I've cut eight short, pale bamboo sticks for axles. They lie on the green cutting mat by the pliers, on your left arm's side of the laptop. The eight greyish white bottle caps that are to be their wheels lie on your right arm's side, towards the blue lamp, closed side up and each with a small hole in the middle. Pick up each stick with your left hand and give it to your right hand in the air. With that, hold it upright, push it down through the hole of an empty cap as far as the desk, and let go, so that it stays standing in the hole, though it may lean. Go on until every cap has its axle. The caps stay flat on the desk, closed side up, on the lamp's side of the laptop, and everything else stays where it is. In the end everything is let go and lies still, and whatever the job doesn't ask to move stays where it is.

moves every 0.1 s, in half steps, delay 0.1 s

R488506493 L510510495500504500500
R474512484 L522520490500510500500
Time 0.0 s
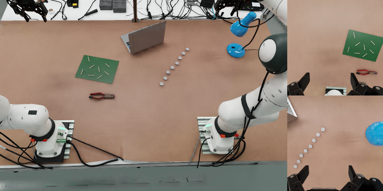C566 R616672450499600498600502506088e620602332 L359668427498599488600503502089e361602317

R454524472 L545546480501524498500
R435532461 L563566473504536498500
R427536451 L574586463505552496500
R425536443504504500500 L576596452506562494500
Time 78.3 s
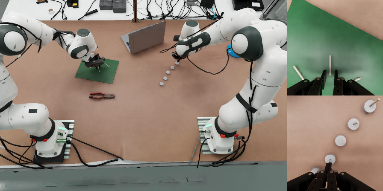C566 R569762436500600500600500502003e608617358 L416771427500600500403500474022e363624359

hold
R500504500
R500506500
R500508500
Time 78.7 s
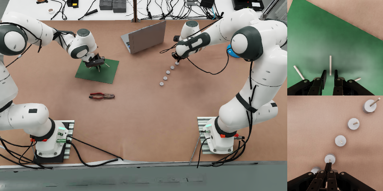C566 R569762436500600500600500502003e608617358 L416771427500600500404500473022e363624359

R500510500
R500512500
R500510500
R500510500
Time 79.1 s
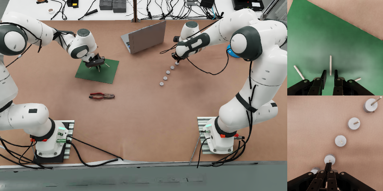C566 R569764436500600500600500502003e608617359 L416771427500600500404500473022e363624359

R500508500
R500506500
R499504502
R499504502
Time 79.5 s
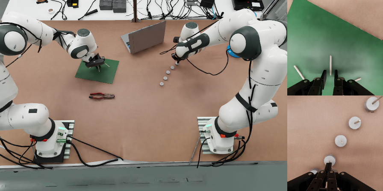C566 R569765436500600500600500502003e608618360 L416771427500600500404500473022e363624359

hold
R499504502
R499504502
R499504502
R500504500
R500504500
R500504500
R500504500
R500504500
R500504500
R500504500
R500504500
R500504500
R500500500
R500498500
R500498500498500499529 L500500500499500502479
R500498500498500499529 L500500500499500502479
R500498500498500499528 L500500500499500502481
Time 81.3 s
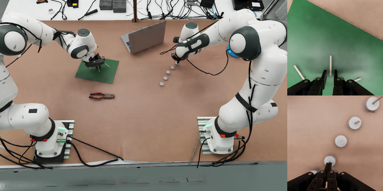C566 R569765436500600500600500502016e608618360 L416771427500600500404500473004e364624359

R499494502500500500515
R499488506
R498486508
R499488506
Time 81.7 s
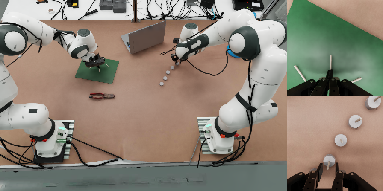C566 R569766436500600500600500502032e608619360 L416771427500600500404500473002e364625359

R499490502
R501492498
R500494496
R501494494
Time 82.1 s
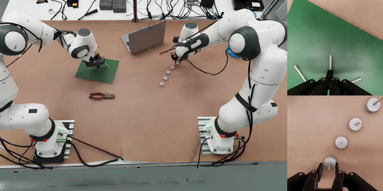C566 R569765437500600501600500502032e608618360 L416771427500600499404499473002e364625359

R501494494
R501480494 L498484499
R503464495 L498468499
R500432493 L512440496499498497498
R496404491 L527412493
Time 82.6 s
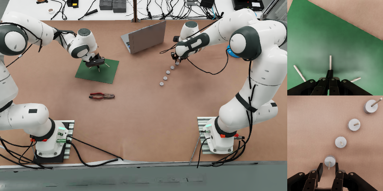C566 R569760437501600501600499502032e608616356 L417769428499600499404499472002e364623358

R475390480498500511500 L548398482495484490498
R455384470496500521500 L561394476490474485498
R434396458497498536500 L573404469485462479498
R428410449497498543500 L578416468481452474498
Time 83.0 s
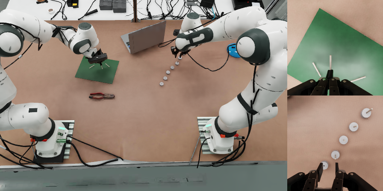C566 R562744436494600500600506501032e609610349 L426758426506600495407504462002e364621355

R424428444498498550500 L584430466476444469498
R420438442498498553500 L587438469476440467498
R417446445501498557500 L589442470473434463498
R415450448502500558500 L592446472474432461498
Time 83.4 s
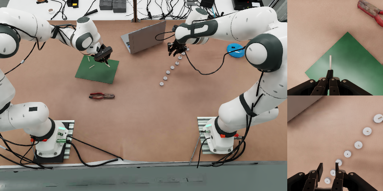C566 R547733428467594497594533501032e611606340 L440750421524596487424510436002e363619353

R412456452505500554500 L596450477473430460498
R413462454506502553500 L597456475476428459498
R409468457504502547500 L598464473476428459498
R409472457504502544500 L598468473474430461498
